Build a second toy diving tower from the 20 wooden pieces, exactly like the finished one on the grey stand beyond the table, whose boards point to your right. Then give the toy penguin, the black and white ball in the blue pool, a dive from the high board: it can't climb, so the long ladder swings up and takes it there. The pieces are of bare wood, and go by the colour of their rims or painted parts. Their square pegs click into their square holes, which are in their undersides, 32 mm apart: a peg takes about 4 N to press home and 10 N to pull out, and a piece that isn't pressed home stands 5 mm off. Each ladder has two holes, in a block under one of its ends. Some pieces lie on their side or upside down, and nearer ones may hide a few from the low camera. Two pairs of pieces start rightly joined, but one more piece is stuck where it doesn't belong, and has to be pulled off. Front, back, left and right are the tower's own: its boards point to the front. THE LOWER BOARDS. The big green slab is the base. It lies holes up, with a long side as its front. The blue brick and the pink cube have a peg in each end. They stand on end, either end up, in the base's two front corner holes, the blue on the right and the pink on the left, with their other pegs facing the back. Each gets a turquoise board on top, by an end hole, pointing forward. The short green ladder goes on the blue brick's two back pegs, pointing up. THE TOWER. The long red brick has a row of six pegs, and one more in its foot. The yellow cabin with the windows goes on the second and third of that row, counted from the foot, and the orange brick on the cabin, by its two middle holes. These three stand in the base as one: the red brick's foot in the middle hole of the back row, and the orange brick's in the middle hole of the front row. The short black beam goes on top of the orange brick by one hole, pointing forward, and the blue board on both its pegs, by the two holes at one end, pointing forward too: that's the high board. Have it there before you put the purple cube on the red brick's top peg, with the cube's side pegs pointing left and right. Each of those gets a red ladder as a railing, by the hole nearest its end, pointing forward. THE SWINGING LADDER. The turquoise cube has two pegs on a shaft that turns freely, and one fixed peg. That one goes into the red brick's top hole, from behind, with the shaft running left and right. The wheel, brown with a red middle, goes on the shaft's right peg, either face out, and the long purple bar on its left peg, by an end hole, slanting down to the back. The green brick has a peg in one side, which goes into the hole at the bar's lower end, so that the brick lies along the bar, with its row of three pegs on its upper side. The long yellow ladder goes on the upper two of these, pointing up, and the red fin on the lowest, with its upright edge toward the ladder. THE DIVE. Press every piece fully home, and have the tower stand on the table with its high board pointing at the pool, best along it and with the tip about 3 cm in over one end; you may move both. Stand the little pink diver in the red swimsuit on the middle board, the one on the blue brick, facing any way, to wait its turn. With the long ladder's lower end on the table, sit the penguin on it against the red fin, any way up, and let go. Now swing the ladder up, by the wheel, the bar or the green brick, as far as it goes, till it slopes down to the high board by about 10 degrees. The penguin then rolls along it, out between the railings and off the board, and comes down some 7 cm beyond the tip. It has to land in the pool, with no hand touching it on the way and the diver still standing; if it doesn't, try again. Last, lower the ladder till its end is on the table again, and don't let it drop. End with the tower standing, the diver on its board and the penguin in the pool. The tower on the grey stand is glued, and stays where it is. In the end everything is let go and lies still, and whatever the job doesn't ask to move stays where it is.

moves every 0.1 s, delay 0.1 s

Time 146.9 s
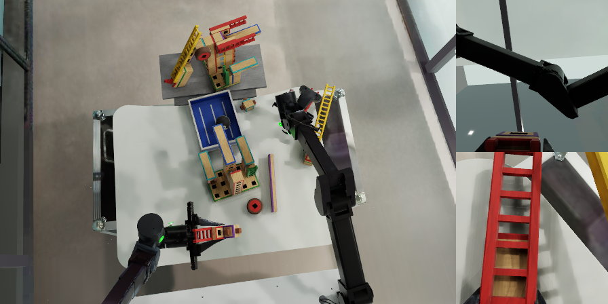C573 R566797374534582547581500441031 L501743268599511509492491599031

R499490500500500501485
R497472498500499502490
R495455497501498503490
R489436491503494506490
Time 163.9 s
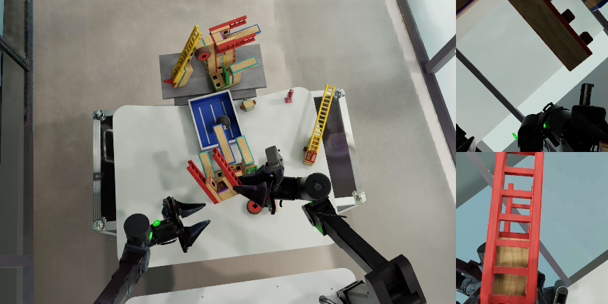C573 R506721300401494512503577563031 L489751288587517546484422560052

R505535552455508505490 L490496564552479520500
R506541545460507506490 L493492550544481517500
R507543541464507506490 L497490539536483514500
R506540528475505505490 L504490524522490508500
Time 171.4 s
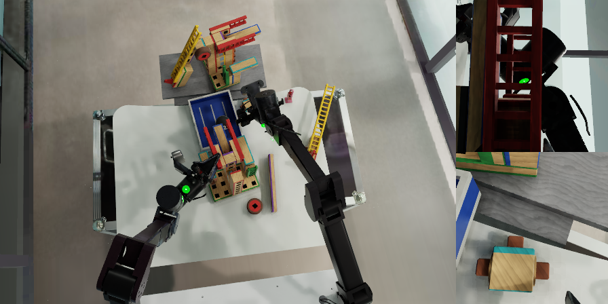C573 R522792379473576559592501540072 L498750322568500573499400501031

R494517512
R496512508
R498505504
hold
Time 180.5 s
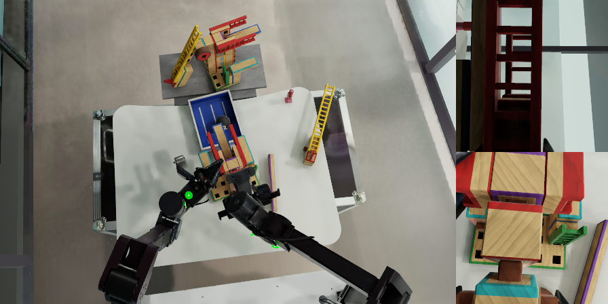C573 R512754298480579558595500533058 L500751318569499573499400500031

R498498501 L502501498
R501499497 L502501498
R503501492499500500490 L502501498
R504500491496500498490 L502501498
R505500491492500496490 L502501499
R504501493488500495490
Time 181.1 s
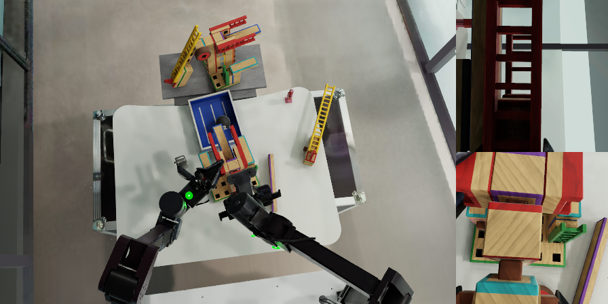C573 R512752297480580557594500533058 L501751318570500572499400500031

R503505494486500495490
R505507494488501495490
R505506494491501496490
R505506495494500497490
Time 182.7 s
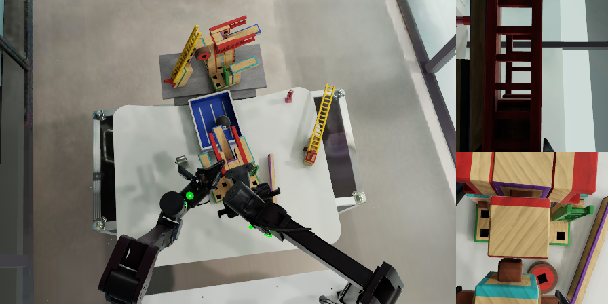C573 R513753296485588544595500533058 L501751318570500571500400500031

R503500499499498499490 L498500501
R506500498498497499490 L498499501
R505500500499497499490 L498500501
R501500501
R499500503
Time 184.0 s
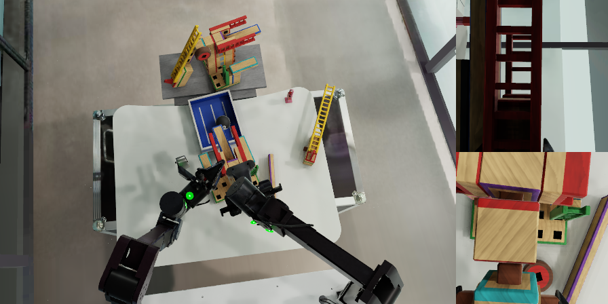C573 R514754297485590541594500535058 L501751318570500571499400500031

R496497506
R497498505
R498498504
R498498504
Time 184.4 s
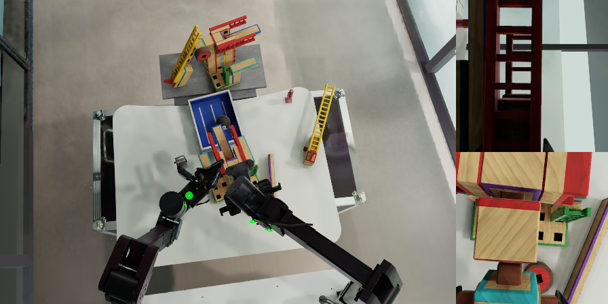C573 R513753297484590542594500535058 L500751318569499572499400500031

R499498503
R499499503 L502500499
R499498502 L502500499
R500498502 L502501498
R500499502 L502501498
L502501498
L502501498
L502501498
L502501499
L502501499
L502501498
L502501498
L502501498
L501501498
L501500499
L501500499
L501501499
L501501499
R502500496
R503501491499500500490
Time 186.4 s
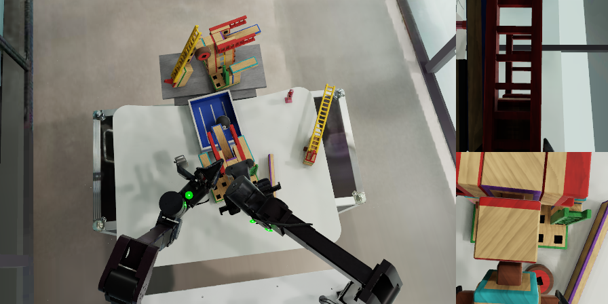C573 R513754297484589542594500535058 L501751318570499572499400500031

R503500491496500498490
R502499493492500497490 L499499501
R501501493488500496490 L498499502
R502504493486500495490 L498499502
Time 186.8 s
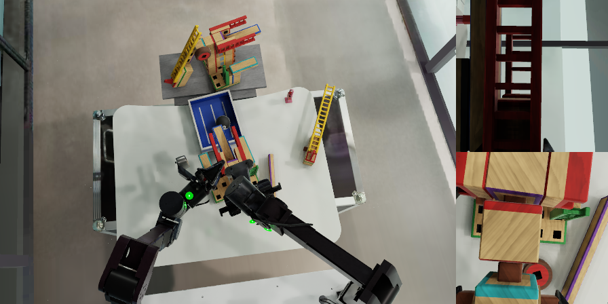C573 R513753297486592537593499536058 L501751317571500571499400500031

R502503493489500496490 L498499502
R502503493492500498490 L499499502
R501503494494500499490 L499499502
R501503494496500499490 L499499502
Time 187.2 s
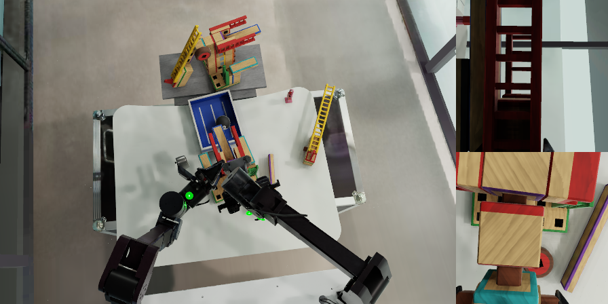C573 R513753297489595530594499535058 L501751318570500571499400500031

R502502493497500499490
R502502493497500499490
R502502493497500499490
R502502494497500500490
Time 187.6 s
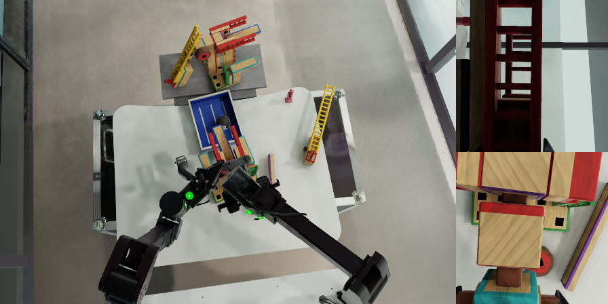C573 R514753296490595530594499535058 L501751318570500571499400500031

R501502495
R501502495
R501501495
R501501496
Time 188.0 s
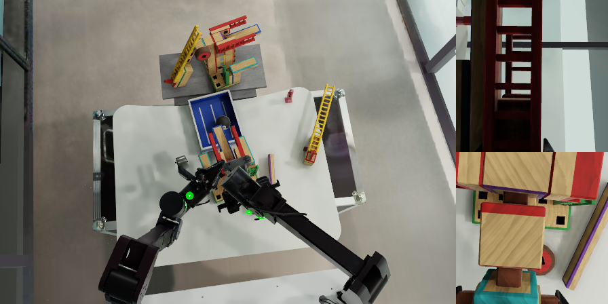C573 R513753296489595529594500535058 L501751318570500571499400500031

R502501497
R502501497
R502501498
R502501499
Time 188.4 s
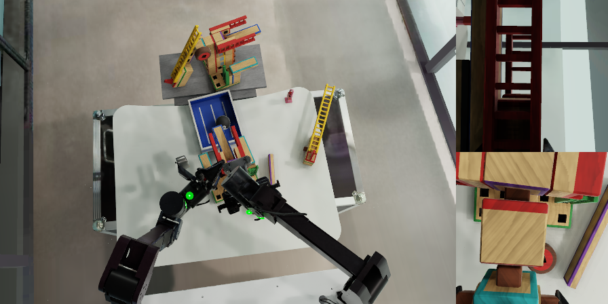C573 R513753295489595528594501535058 L501751318570500571500400500031

R501501499
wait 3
R501502499498500499490
R502503497495500498490
R501503498496500498490
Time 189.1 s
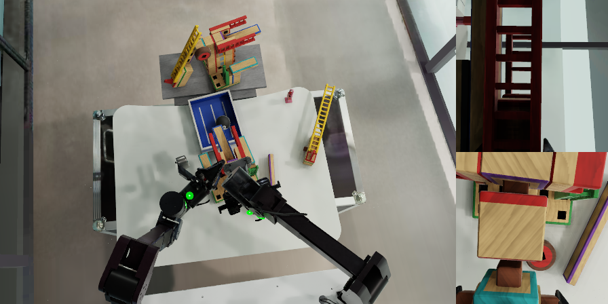C573 R514753295490596525594501535058 L501751318570500571500400500031

R500503500
R499502501
R498501503
R498502503
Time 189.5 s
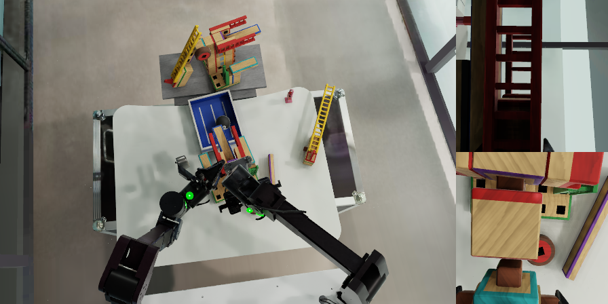C573 R514753295491597524594500535058 L501751318570500571500400500031

R498502503
R498502502
R498502502
R499502501
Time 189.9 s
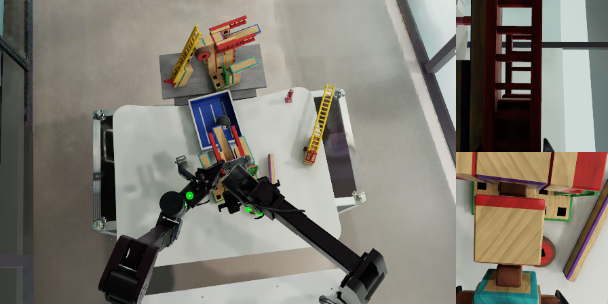C573 R514754295491597524594500535058 L501751318570500571500400500031

hold
hold
hold
hold
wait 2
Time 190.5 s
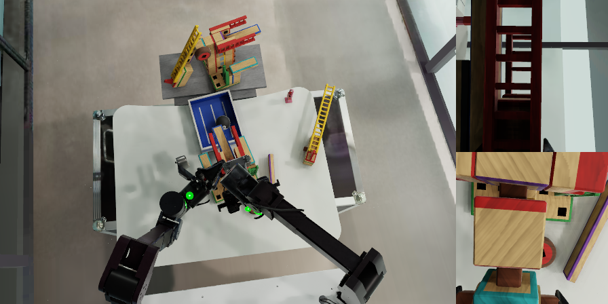C573 R514754295491597523594500535058 L501751318570500571500400500031

hold
R500500501
R500500502501500501490
R499500502
R499500502
R499499502
R499499503
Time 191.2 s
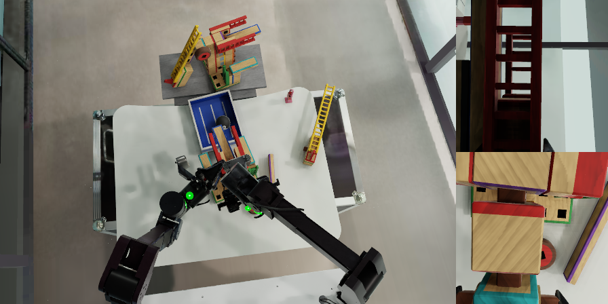C573 R514754296491597524594500534058 L501751318570500571500400500031

R498499503
R498500503
R499500503
R499500503
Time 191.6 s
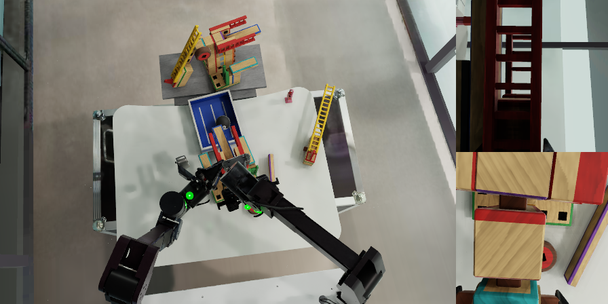C573 R513754297490597524594501534058 L501751318570500571500400500031

R500500502
hold
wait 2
R497497508504500501490 L506500491500502500490
R495495515508501503490 L512501483500503500490
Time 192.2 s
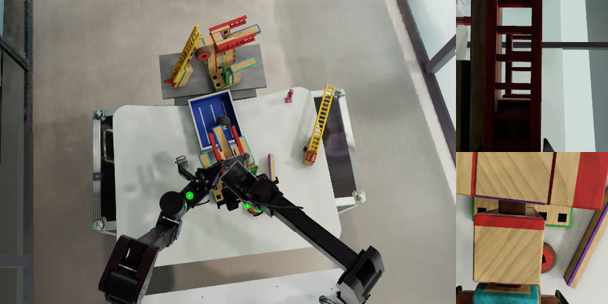C573 R513754297490596524594501535058 L501751318570500571500400500031

R494493520510502503490 L516501479500506500490
R492491525511503504490 L521501476500512500490
R493491524511503504490 L521501478500513501490
R493491523510503504490 L519502480499512501490
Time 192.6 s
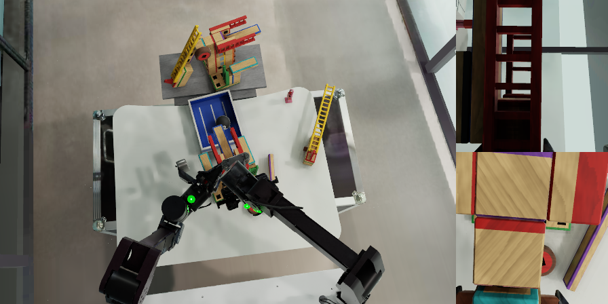C573 R513754298490596525594501535058 L501751316568499573499400500031

R496495514507502502490 L511501489499507500490
R498498506503501501490 L503500497500501500490
R499500502501500500490 L498500501500498500490
R501501498499500499490 L493500504500495500490
R500501500500500500490 L496500502500497500490
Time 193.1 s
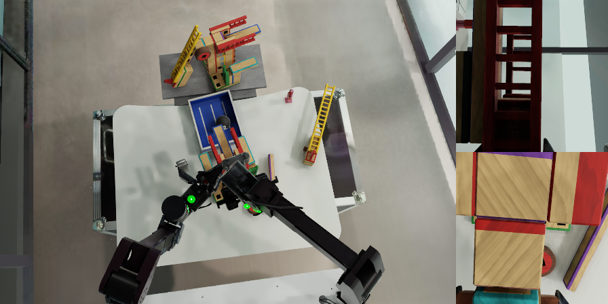C573 R513754298490596525594500535058 L501751316567500574500400500031

R499500503 L499500500500499500490
R499499503
R499499502
R499499503
R499499503
R499499503
R499499502
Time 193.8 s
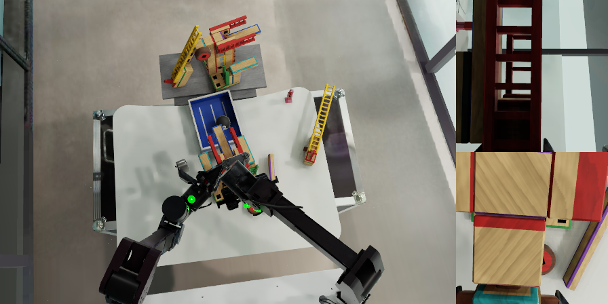C573 R513754298490596525594500535058 L501751316567500574500400500031

R499500502
R499500502
R499500502
hold
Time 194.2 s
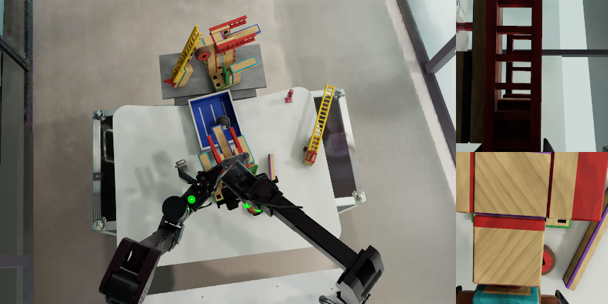C573 R513754298490596525594501535058 L501751316566500575500400500031

hold
R497497509504500501490 L508501493498505500490
R495493516506501502490 L514502487497509500490
R494489519506504503490 L517503484496509500490
R493486522507507503490 L522503479496510499490
R496487517509507503490 L522502479500510500490
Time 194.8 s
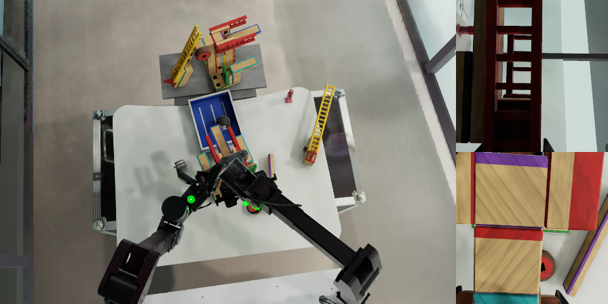C573 R512754300490596525594500535058 L500751317564501577500400502031

R497487516512507505490 L523502479503511501490
R497488518514504506490 L523501481505514502490
R497488520515502506490 L522499483506516502490
R497490520513499504490 L523500483504519502490
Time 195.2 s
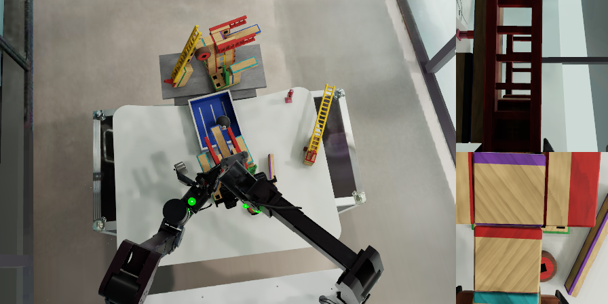C573 R512754299488595529594501535058 L500751316564499577500400499031

R498493520510498503490 L523501483502521502490
R498495519506498501490 L523501482499520501490
R498498518503498500490 L523502480496519500490
R498498516501500500490 L523503479494517499490
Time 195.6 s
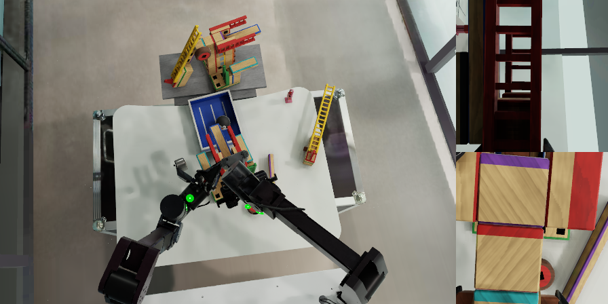C573 R512754300487595529592501539058 L500751317568500574500400500031

R497499515501502500490 L524504478493515498490
R497498514502505500490 L523504477495512498490
R496496514504508501490 L523503477497509499490
R497493515508506503490 L523502478500510500490
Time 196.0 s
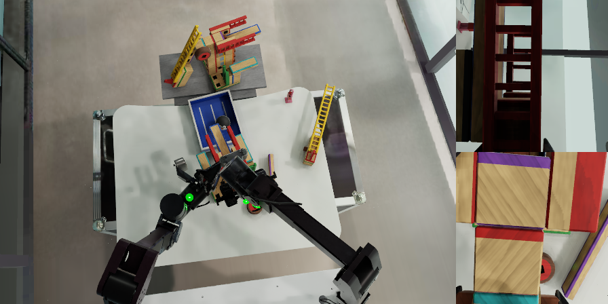C573 R512754300489596524593501537058 L500751317566502575500400502031

R497490516511505504490 L522501480502513501490
R499492508507503502490 L514500488502509501490
R502494500502501500490 L506500497502504500490
R504499496499501499490 L501500501501501500490
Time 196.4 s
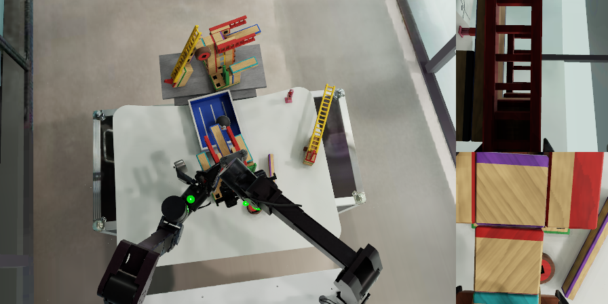C573 R512754300489596527593500537058 L500751317565501576500400501031

R505504491497500499490 L496499504501498500490
R504502493 L499500503500499500490
R503501495499501499490 L502500500500501500490
R504501495 L503500499
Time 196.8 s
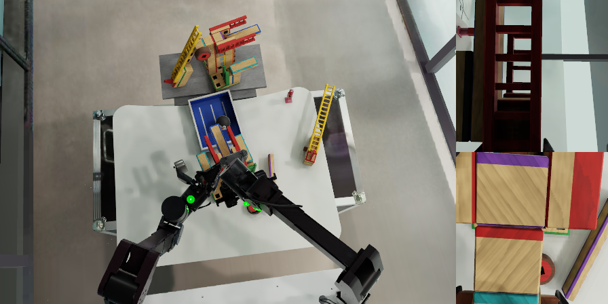C573 R512754300488596527593501537058 L500751317565501576500400501031

R504501495
R504501496
R504501496
R504501496
R504501496
R504501496
R504501496
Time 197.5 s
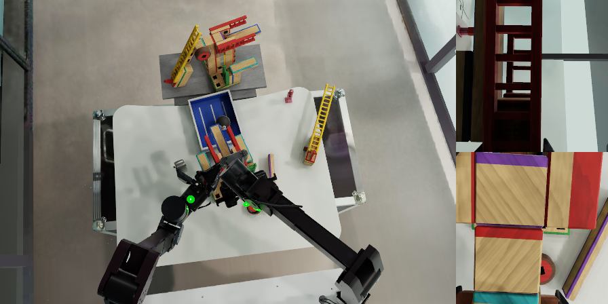C573 R512754300489595527593501536058 L500751317565501576500400501031

R504501497
R503501498
R502501497
R502501498
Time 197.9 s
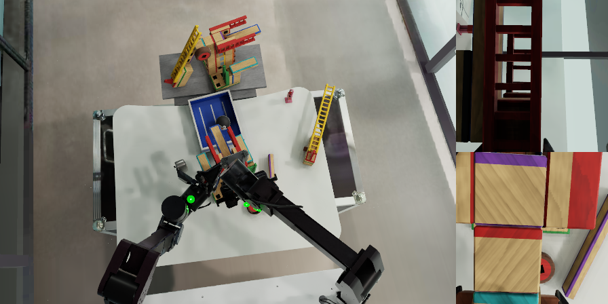C573 R512754299489596527593500536058 L501751316566501575501400501031

R502501499
R502501499
R501501498
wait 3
R500500500 L500500500500500500490
R499500500500501500490 L500500500500502500490
R498500499500503500490 L500500500500503500490
R497500500500505500490 L501500500500505500490
R496500500500505501490 L500500501500506500490
R494500501501506501490 L499500502500506501490
